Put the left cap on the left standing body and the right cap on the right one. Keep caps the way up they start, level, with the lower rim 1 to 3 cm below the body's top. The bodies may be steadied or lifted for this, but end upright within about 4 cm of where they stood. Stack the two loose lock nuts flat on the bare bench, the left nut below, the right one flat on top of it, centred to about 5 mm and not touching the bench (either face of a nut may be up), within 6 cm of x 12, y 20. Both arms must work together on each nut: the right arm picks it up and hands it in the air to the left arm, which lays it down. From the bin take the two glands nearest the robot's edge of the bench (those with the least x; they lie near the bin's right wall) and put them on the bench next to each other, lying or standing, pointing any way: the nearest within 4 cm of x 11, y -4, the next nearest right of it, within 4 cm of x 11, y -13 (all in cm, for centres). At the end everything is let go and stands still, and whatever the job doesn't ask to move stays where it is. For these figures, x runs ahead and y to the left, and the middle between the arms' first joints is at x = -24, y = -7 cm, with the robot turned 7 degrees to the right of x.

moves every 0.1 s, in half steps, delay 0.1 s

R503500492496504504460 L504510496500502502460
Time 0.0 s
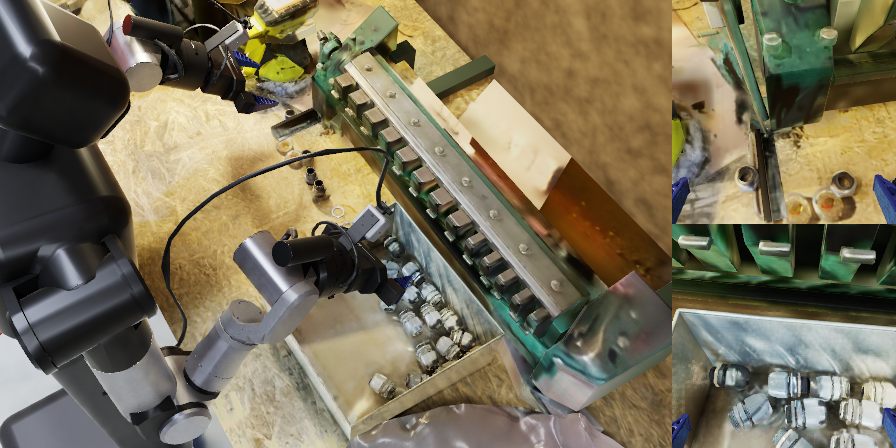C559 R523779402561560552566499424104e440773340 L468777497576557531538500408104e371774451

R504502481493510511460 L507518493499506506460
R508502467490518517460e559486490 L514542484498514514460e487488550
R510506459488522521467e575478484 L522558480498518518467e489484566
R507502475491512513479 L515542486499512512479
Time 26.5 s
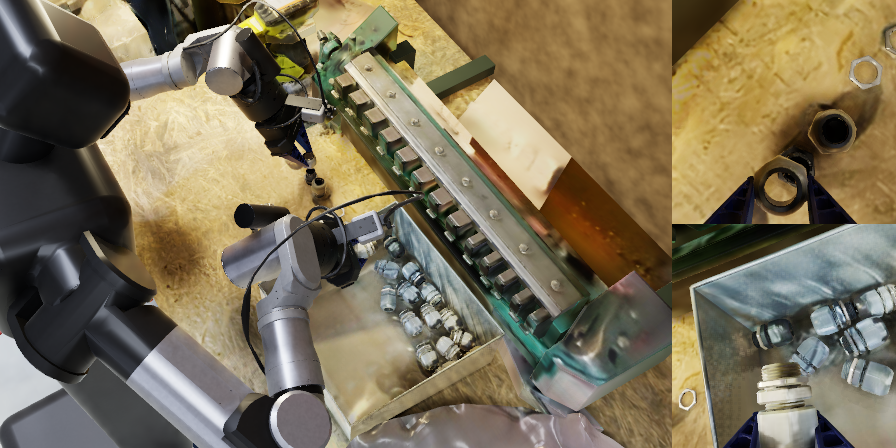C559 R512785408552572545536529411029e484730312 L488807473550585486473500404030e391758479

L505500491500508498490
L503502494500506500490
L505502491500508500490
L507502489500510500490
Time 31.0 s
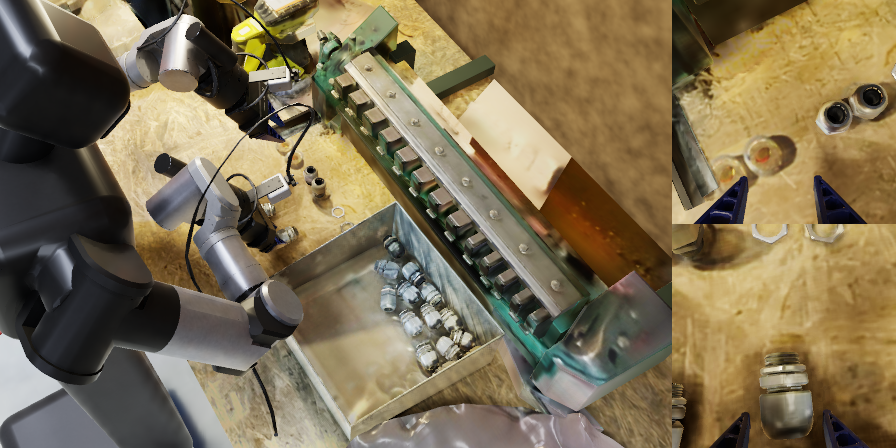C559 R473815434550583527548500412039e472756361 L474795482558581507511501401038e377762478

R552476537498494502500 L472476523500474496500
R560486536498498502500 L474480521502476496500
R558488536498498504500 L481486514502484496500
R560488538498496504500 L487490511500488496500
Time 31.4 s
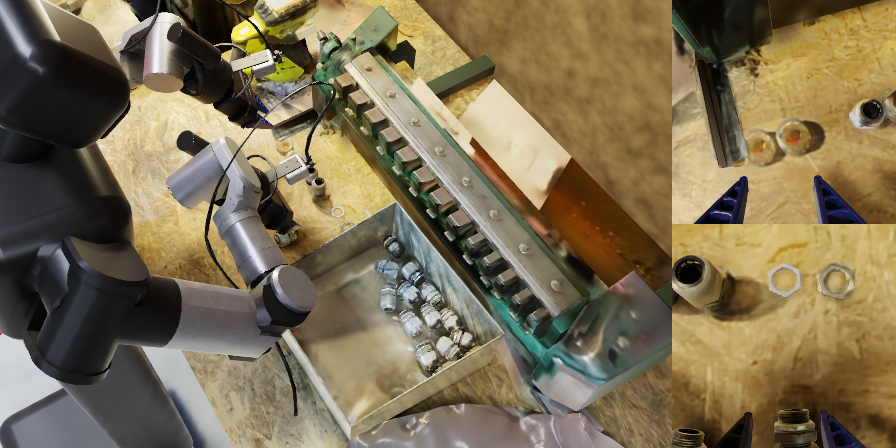C559 R482810440546584528552500414038e477750364 L468791486558579518529501404038e373764477

R556488532 L489492511500490498500e489492513
R534492520498500502500 L493494507500494500500e492488519
R526500517e511478513 L498496502
R524506519500498502500e509480513
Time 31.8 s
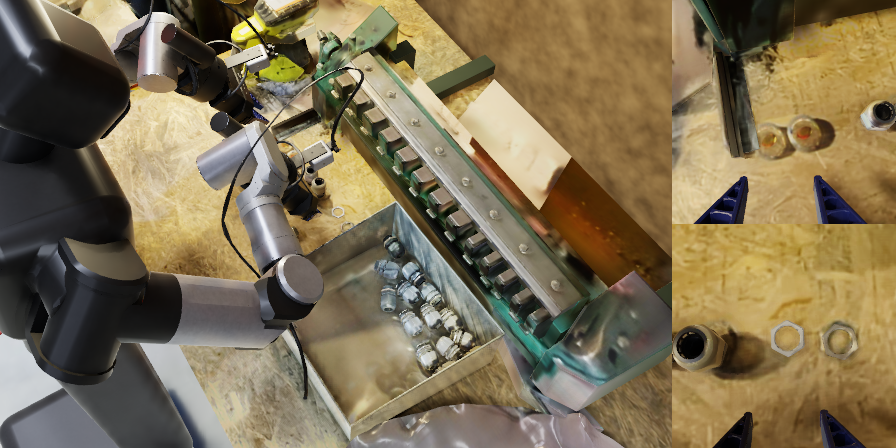C559 R491809446543586528553500416038e479746367 L466790488557579521534500406038e371763478

R528506513
R523508508
R517504510498500502500 Le494488517
R511502509 Le492486521
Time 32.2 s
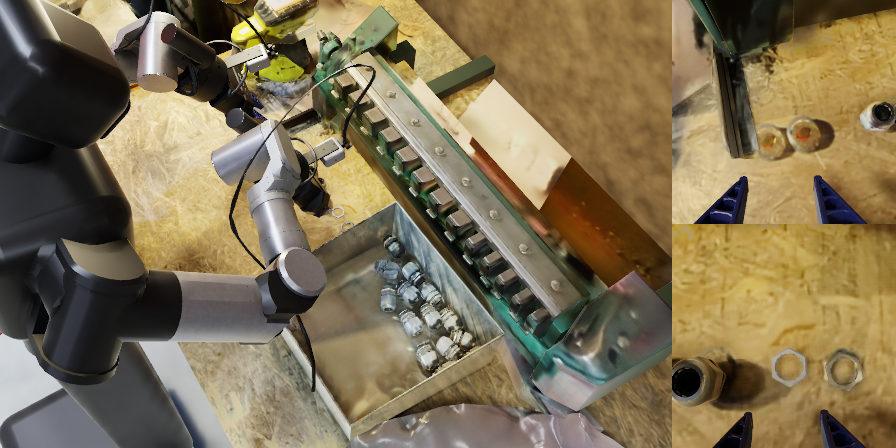C559 R496810448542586528555500416038e480744368 L466789488558579521534500406038e371762478

R509502507
R504508504
R502510504
R502510502
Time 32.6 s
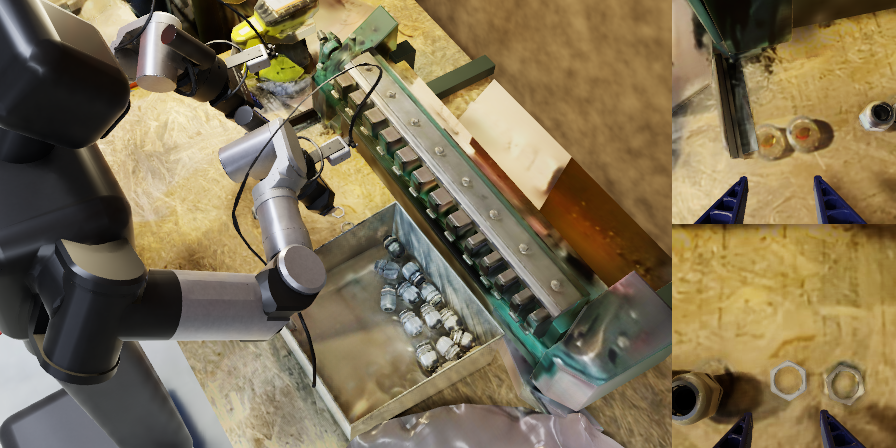C559 R498811450542587528555500416038e480743369 L466789488558579521534500406038e371761480

R502510502 Le492486519
R500506502 Le494488517
hold
hold
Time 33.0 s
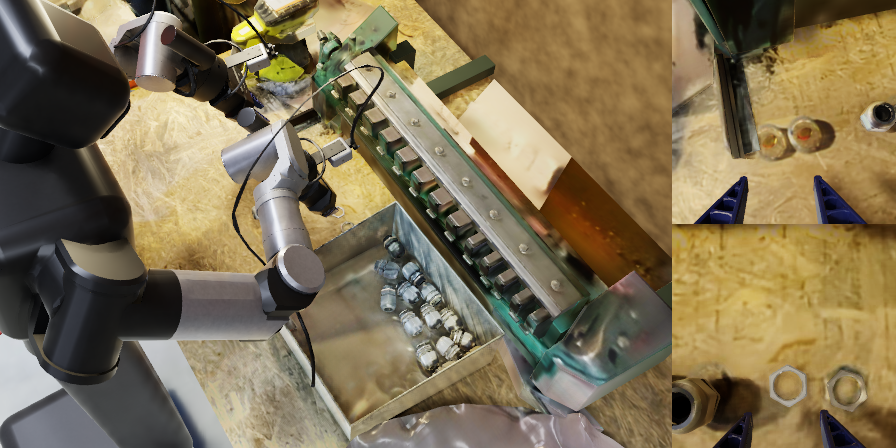C559 R498813450542587527555500416038e480743369 L466789488558579521534500406038e370760482

hold
hold
hold
hold
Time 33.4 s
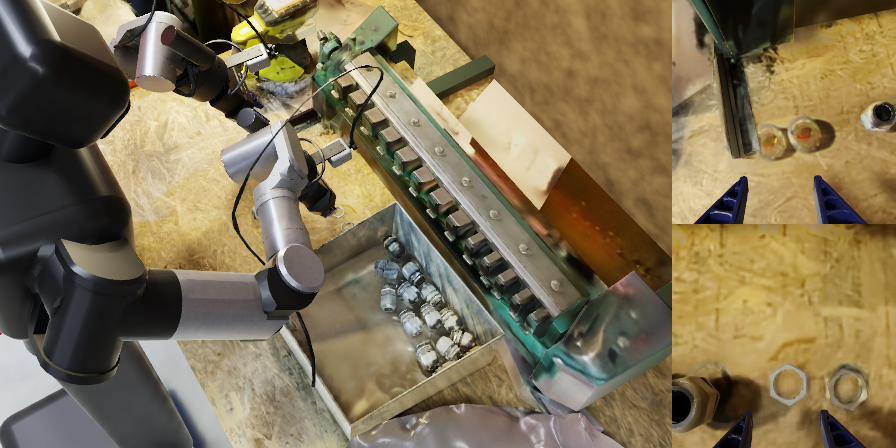C559 R498813450542587527555500416038e480743369 L466789488558579521534500406038e370760482

hold
R504508502
R509518505
R513530507
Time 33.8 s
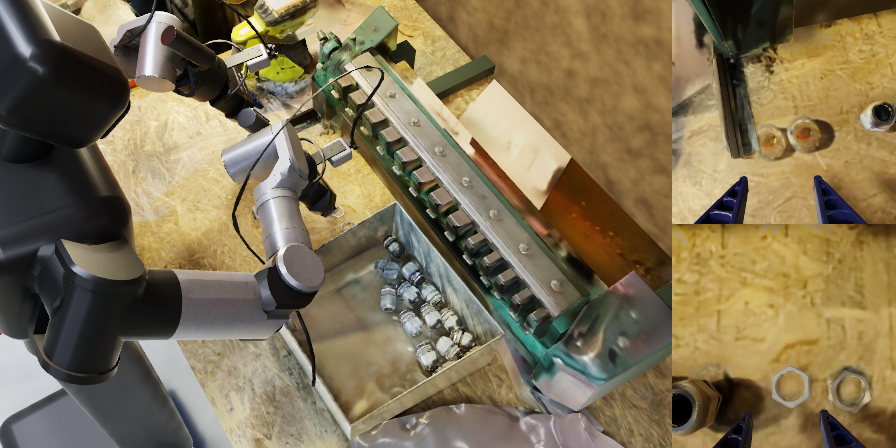C559 R498814450542587528554501416038e480744370 L466789488558579521534500406038e370759482

R517538506
R512532501
R508524499 Le496488515
R502520500 Le494486517
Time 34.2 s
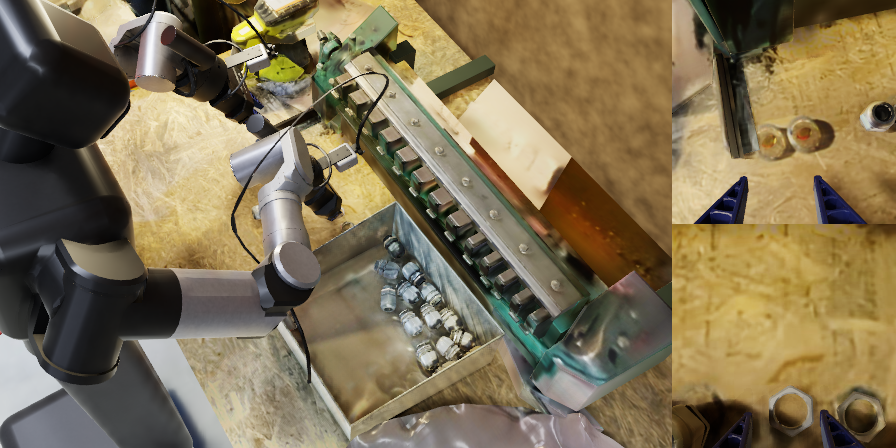C559 R501820452542587528554501416038e478745371 L466789488558579521534500406038e370759482

R500518498
R500512496
R500506498
hold
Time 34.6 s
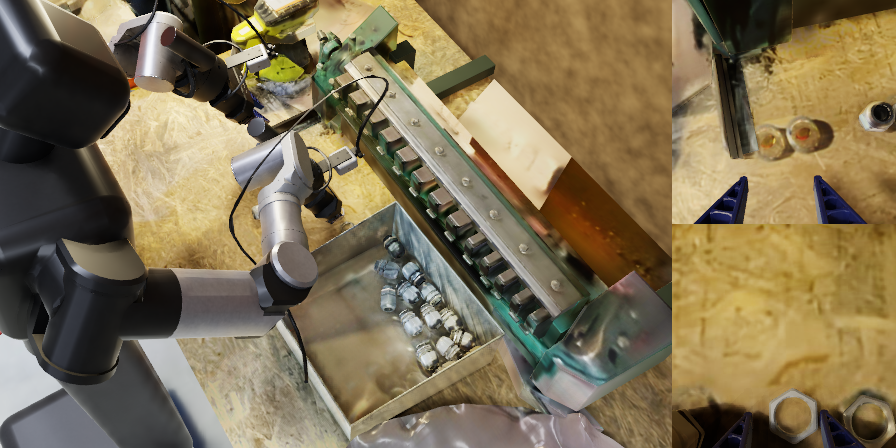C559 R501822452542587528554500416038e477746371 L466789488558579521534500406038e370758484

hold
R502502498500502500475
R502502498500502500475
R498502498500500500486
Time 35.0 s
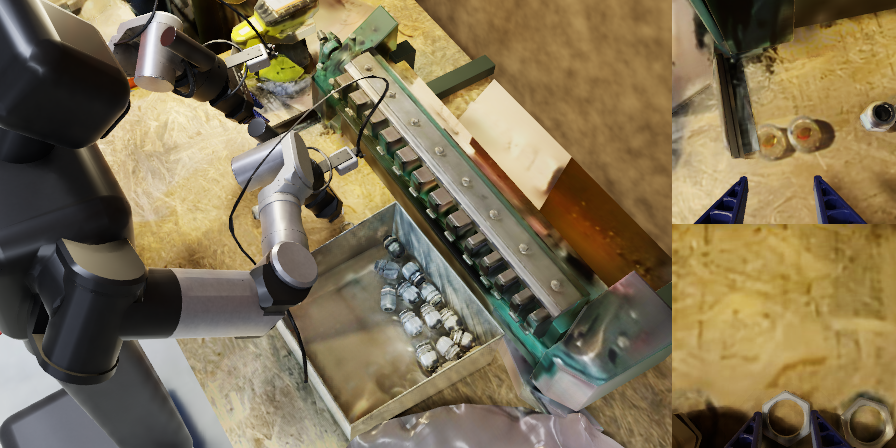C559 R501822452542586527554500416027e477746372 L466789488558579521534500406038e370758484

R498502498500500500487
R498502498500500500487
hold
R491492493
R485480488
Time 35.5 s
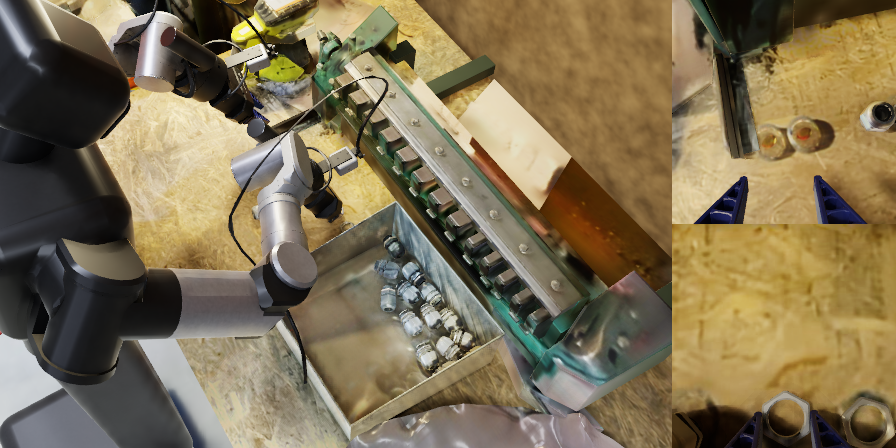C559 R501822452542586527554500416027e478746371 L466789488558579521534500406038e370758484

R476458484503504506490
R470442483507506509490
R479452490507504507490
R481458496510508515490 Le495490513
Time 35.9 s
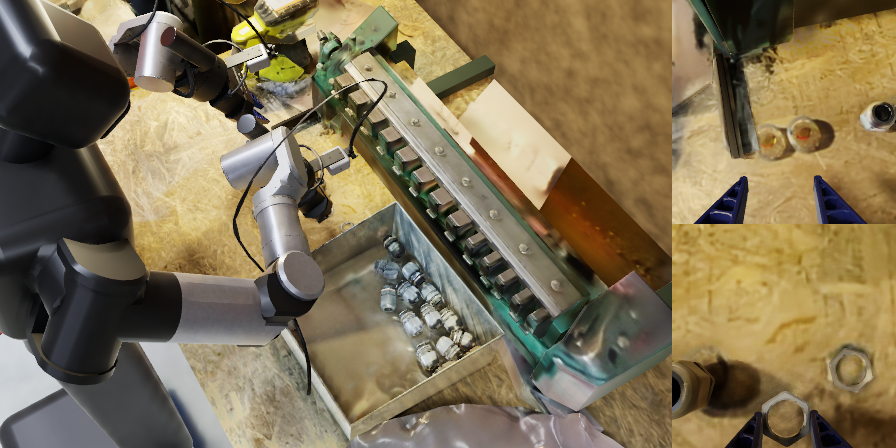C559 R495815448539588528552504414027e480745367 L466789488558579521534500406038e370757485

R481456496515516525490 Le495488513
R490454499517520528490 L500496498494500497500
R490458501517518528490 L503492492485498494500
R494460503519518528490 L505486487475496489500
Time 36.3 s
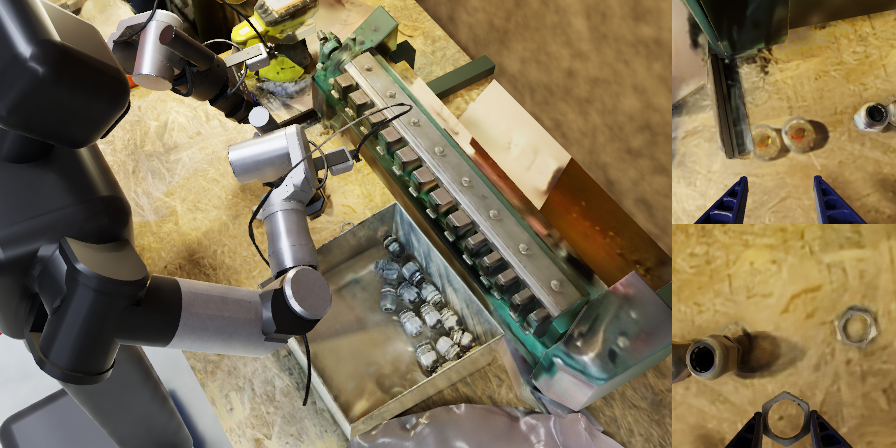C559 R491807447525591533540521411027e482745362 L466789487559579518534497406038e368757485

R494462505519518528490 L506482481466496486500
R494464505517518528490 L504482485464496484500
R494464505517518528490 L506482485466496484500
R496464504517520528490 L506484485466494486500
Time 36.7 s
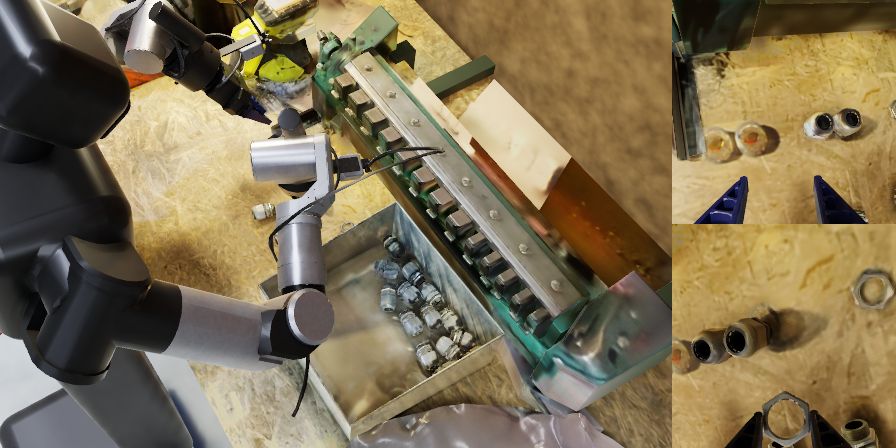C559 R488801448510590542522539410027e483746356 L468785482567574501533471410038e364758483

R496464504517520528490 L508482483464496486500
R497464506517518528490 L506482483464496486500
R497464508517518528490 L506484485464494486500
R499464510517520528490 L506484483464496486500
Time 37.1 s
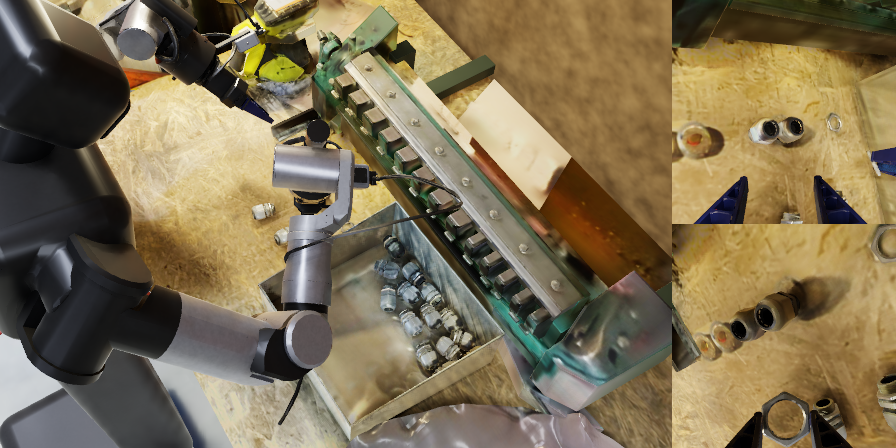C559 R485794449496586552500552414027e482748351 L470781478575564484530446422038e361761480

R499466508517520528490e482524484 L508484485464496486500
R499466510517518528490e478526486 L508486485464496484500
R495468513517518530490 L508486481464496484500
R500468514517520528490 L508488481462496486500
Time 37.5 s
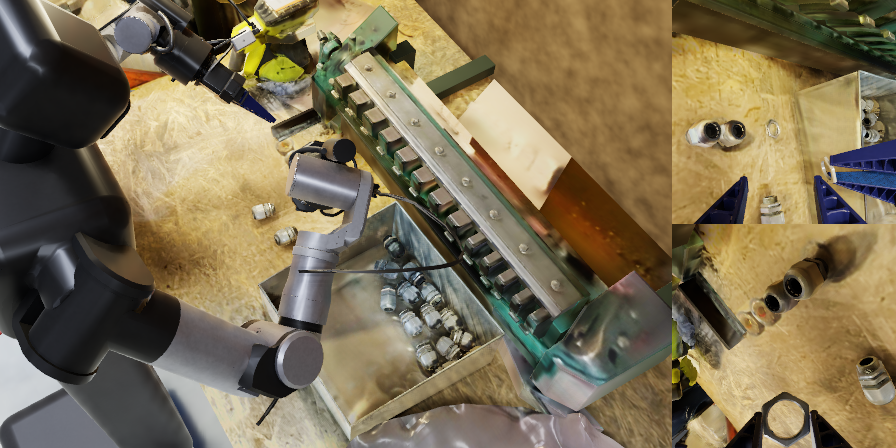C559 R484787451486577563477559423027e478752348 L472777473582549471523424439038e359764474

R498468514517520528490 L510488481462496486500
R498466516517518528490 L510490483462496488500
R500468516517518528490 L512490483464496486500
R502470518517518528490 L512490483464496486500
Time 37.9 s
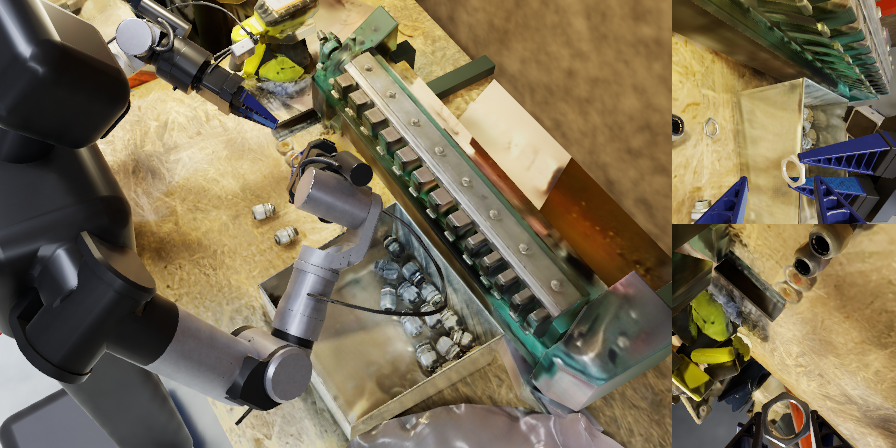C559 R482781454480565573454560434027e474756345 L474774469587530462515409462038e359768467

R500472518515518527490 L510494483464496488500
R501482512510512517490 L507498491477498492500
R501484510509508513490 L505500493483498496500
R503482510509508513490 L507496491483498494500
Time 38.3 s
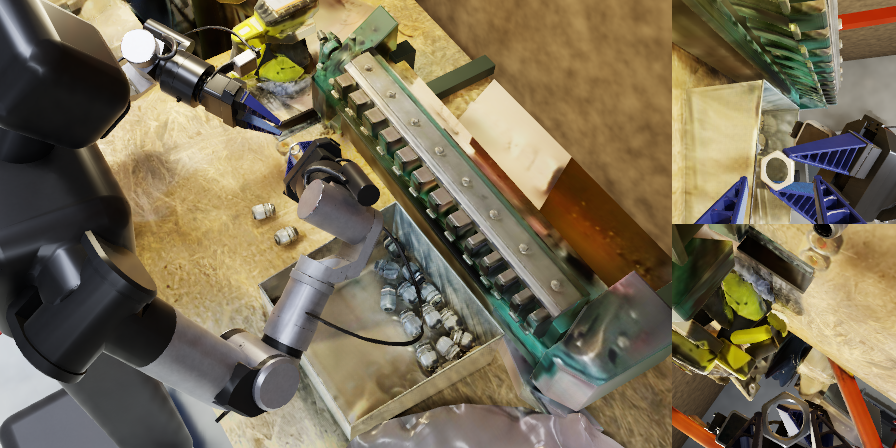C559 R482776457478554581438556445027e470760345 L476772465590515459507402481038e361771460

R503484510507508513490 L507496489483498494500
R503486508507508511490 L505498493483498496500e490498505
R503490506505506508490 L504498496488500497500e487494513
R503490506505506508490 L501506494490500499500
